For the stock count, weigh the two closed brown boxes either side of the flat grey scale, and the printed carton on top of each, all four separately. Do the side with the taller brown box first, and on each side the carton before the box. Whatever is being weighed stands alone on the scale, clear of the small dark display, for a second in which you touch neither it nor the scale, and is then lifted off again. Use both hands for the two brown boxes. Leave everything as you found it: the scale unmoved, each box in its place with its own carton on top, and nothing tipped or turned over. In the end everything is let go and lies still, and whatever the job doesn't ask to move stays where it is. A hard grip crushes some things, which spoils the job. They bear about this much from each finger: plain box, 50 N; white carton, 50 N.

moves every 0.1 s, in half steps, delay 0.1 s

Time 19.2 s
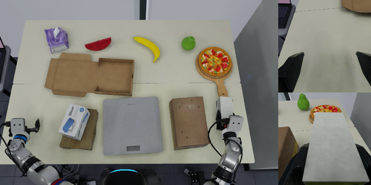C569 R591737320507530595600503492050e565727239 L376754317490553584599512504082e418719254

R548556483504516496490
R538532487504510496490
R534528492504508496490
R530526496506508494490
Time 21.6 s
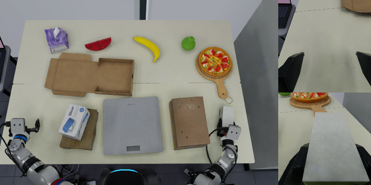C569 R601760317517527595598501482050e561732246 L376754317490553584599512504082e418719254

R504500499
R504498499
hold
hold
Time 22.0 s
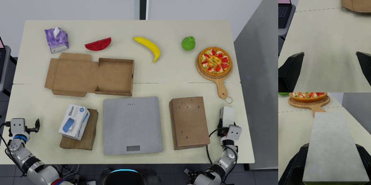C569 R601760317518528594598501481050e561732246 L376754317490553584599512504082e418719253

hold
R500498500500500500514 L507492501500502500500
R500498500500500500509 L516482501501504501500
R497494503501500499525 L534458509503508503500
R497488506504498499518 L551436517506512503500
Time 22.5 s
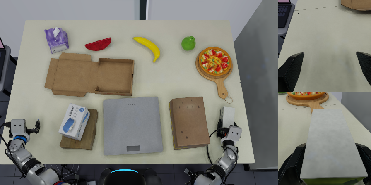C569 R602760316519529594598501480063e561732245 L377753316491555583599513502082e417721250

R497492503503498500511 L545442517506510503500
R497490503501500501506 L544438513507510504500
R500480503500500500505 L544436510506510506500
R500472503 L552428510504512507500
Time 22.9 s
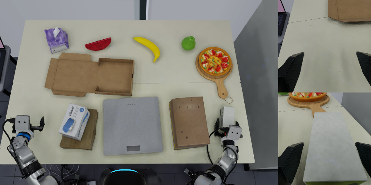C569 R602759316518529594598500481080e561732245 L386745319496553585599515495082e416722245

R500478503 L535446507504508504500
R500470503503498500500 L537450506503508503500
R499464501503498497500 L541446504504510504500
R499456501501496496500 L552434507504514507500
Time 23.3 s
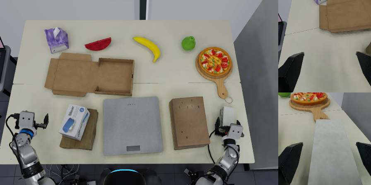C569 R601755317518529594598500482081e562732243 L394736320501552585598518488082e415721244

R497466503 L535450504504508504500
R496468501501494493500 L538452504504508504500
R493474499500490489500 L549452504503512503500
R492468500500486483500 L559438506504514507500
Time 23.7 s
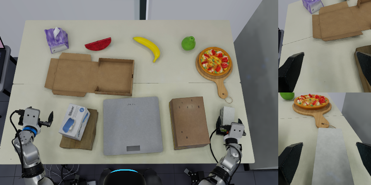C569 R601750317516529594599496485081e563731241 L402727321506551586596521481082e415718244

R493478501500490489500 L540458503503510506500
R490484499499488484500 L545468503501510504500
R489488497499484482500 L554470506503512506500
R486486497499480476500 L569462507504516507500
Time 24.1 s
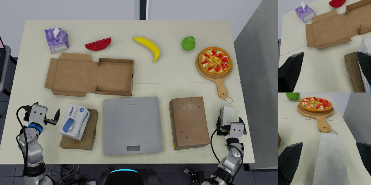C569 R599747317511528595599488492081e564729239 L412720322511550586593525473082e414715246

R484486499499480476500 L572474504503518508491
R487490496496480476500 L575484504503518508491
R487490496496480476500 L578490504504518510495
R492492497497486483500 L552494504503512506500
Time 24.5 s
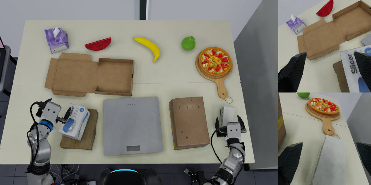C569 R596745316503528596597474505081e565728238 L426716323519550585587531462074e415714250

R490494496499488484490 L551498503503512506495
R490492496499486482490 L559502503503514506495
R487488496497482477494 L576500503504518507500
R492488497500486483500 L551502503503512506500
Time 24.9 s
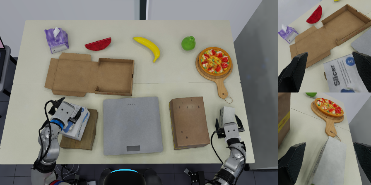C569 R594744316498530595592464514072e566726238 L438716324526550583581536453070e416715253

R493492496499486484492 L552504502503512506495
R493492496499484482493 L561506502503514506495
R490490496497482477500 L578506502504518507500
R493492496499488484500 L549506502504510504500
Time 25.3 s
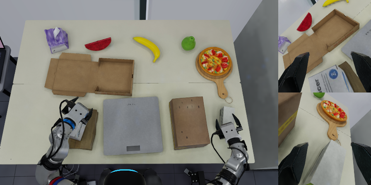C569 R592742315491532594586454523065e567725238 L449717323533550580573540445065e419716257

R492492497499488484492 L551508500503510506494
R490490496499486482492 L559504500504514507494
R490488496497482477500 L576506500504518507500
R493492496499486484500 L551506500504510504500
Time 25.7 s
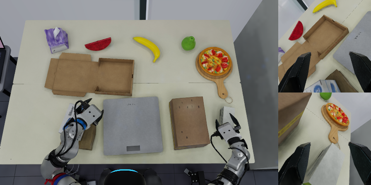C569 R590741315486534593578446531058e568723238 L461719322539551577565544438060e422716262

R494492497499488484493 L551506500504510504495e516496521
R493490496499486482493 L557502500506512506495e520492525
R490488496499482479500 L579506494504520507500
R493492496499488484500 L555504499503512506500
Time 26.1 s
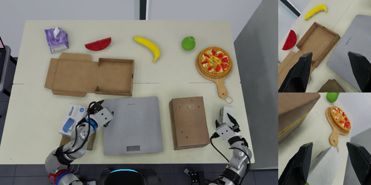C569 R588740315482537591568438539051e569722238 L472721321544552574557548433056e426716266

R493492496499488484494 L554506497503512506500
R492490497499486482494 L559504497503512506500
R489486497499482479500 L576504494506518506500
R494492497500488486500 L551500500506510506500
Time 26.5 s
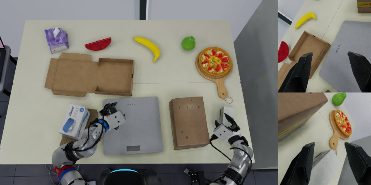C569 R586738314477541588557432546046e569720239 L484723319550554568546550427056e431716271

R494492497499488484500 L549502502506508506500
R493490496497486483500 L561500499506510506500
R490488496499482479500 L575502496506516506500e544484527
R494490497500488486500 L549500502504510504500e527482518
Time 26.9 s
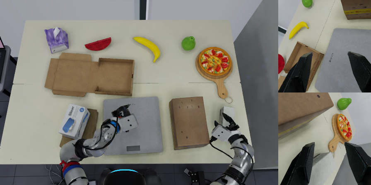C569 R584737314474545585545427552046e570718240 L495725317554555564536554424056e438716275

R494490497499488484500 L555504496503512503500
R493490496499486482500 L568504492504514504500
R490486496499482479500 L583502490506518506500
R493490499500488486500 L554498500506510503500
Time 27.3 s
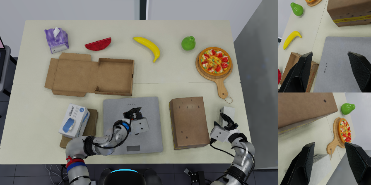C569 R582736313471549582531424557046e571716240 L506728314558557558525555421056e444714278

R494490497499488484500 L554502500506510503500
R493490496497486483500 L562502497507512504500
R492488497497484480500 L575504493507516504500
R494490497500488486500 L557500497507510501500
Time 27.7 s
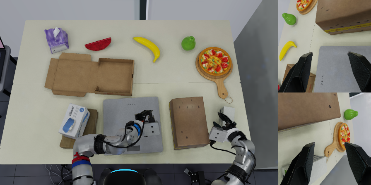C569 R580735313469554578518422560046e571714241 L517730311560559554515557420056e451712280

R497494497500490489500 L544502501506508500500e528484506
R499492499500492489500 L541498501506508500500e527482504
R499492499500492489500 L542498497503508500500
R499492499500494492500 L537498500503504500500
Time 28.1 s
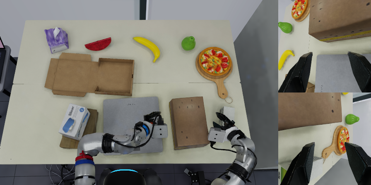C569 R579734312467557576507422562046e571713242 L524733310562560551508559420056e456710281

R497492500500494494500 L533494501504504499500
R500492500 L525492506504504499500
R503494500 L517486506506502497500
R503494500503500497500 L518486504506502497500
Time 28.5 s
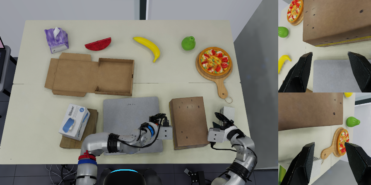C569 R578734312467559574501422563046e571712243 L528735309562562548504559419056e460710281

R503494500501498496500 L520486503506502497500
R500492500 L524486504506502497500
R500492500501498496500 L524486504504502496500
R500496500 L517486506504502496500
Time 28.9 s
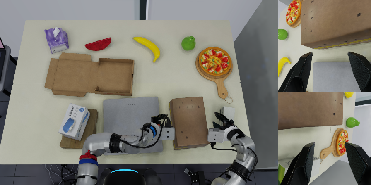C569 R578733312467560573498422563046e571711243 L530736309563562547502559420056e461710281

R503494503 L511484506504500496500
R503494503 L508482506504500496500
R503496500 L507480507504498496500
R503496500 L507480507504498496500
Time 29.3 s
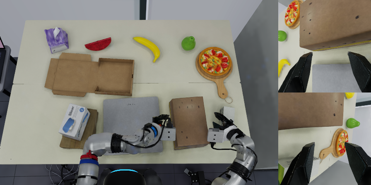C569 R577733312467560573497422563046e572711243 L531736308563562546501559419056e462710281

R503496500 L507482507504498496500
R501494501 L507484507
R501496501 L504490504
R500496503 L503494503
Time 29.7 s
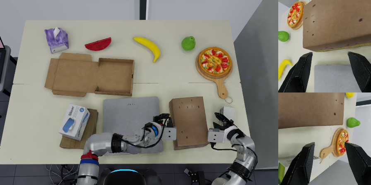C569 R578733312468560573497422563046e572711243 L532734309563561548503560420056e463709281

hold
hold
hold
hold
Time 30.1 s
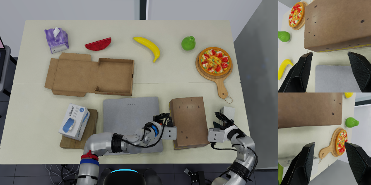C569 R578733312467559574498422562046e571711243 L532734309564560548503561421056e463709281

R499512501499498501500 L503510500
R497524503 L504520504
R492550503499494504500 L508546506
R490570501497492506500 L508562509
R492558500499494504500 L506550506
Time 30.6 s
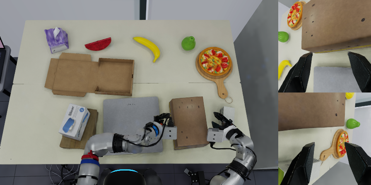C569 R577736313465558574498421561046e571713245 L533738310564560548503560420056e463711281

R490556493494494503500 L510542501
R484550493494492503500 L513540501
R482550496496492504500 L513544501
R487536493496494501500 L507528501
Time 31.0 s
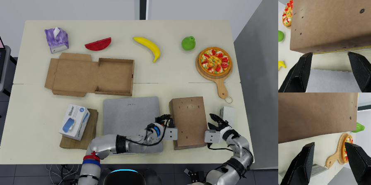C569 R575744314461557572499421561046e569715249 L535745311564560548503561421056e465715280

R483526491496496501500 L510516501
R476516496 L516510499
R472506503 L518510499
R473498507 L517506500
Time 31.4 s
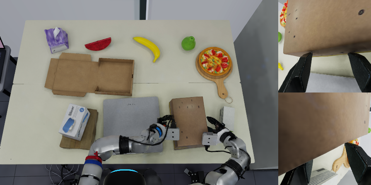C569 R573749312459558570498423563046e569717248 L537748311563560549504561421056e467717279

R477500506503496503500 L514504500
R473500504503494503500 L518500496
R467500501503492503500 L524498490
R465500501503492503500 L527496487500506497500
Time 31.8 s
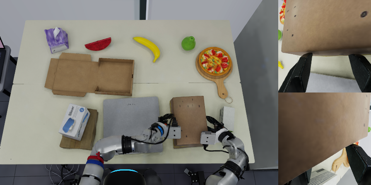C569 R573749312462559571499423563045e569718245 L538749313561561551505561421055e469716278

R465500501503490503500 L524496484501508496500
R467500501504488504500 L524494482500510494500
R469502500503488506500 L524492479500510494500
R469502500503488506500 L525492477500510494500
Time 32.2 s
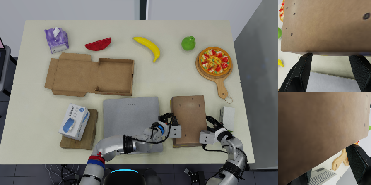C569 R572748313463559572500423564045e569718244 L538749314559562552505561421055e470716278

R469502500503488506500 L525492477500510494500
R470502499504488504500 L525492477499510493500
R470502499504488504500 L525492477500512492500
R470502499504488504500 L525492477500512492500
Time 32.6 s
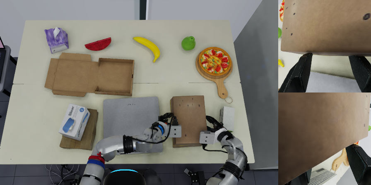C569 R572748313463559572500423564045e569718244 L538749314559562552505561421055e470716278

R470502499503488503500 L525492477499512493500
R470504499503488503500 L525492477500510494500
R470504499503488503500 L525492477500510494500
R472494500501488504500 L527482476500510494500
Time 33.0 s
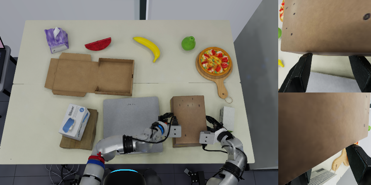C569 R572748313463559572500423563045e569718243 L538750314559562552505561421055e470716278

R472486500501488504500 L528474477499510493500
R475462500501488504500 L530448476500512492500
R479440501506488503500 L533424476501512490500
R460432503506488506500 L516416479501512490500
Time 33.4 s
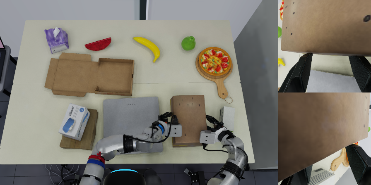C569 R572745313462560571500423564045e570717243 L537746315558563552505561421055e470714279

R443438506506488506500 L497424480499512490500
R417458510504486507500 L473444482500512489500
R404472511504484507500 L458460486501512490500
R402486510504486507500 L459472484501512490500
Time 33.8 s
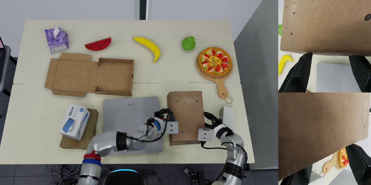C569 R565736314460559570499423564045e571714241 L531737316558563552505560420055e464709281

R401492508504486507500 L456480484503512492500
R398496508504486507500 L453484484501512490500
R395496508504486507500 L449482486501512490500
R424494506504488504500 L479482484501514490500
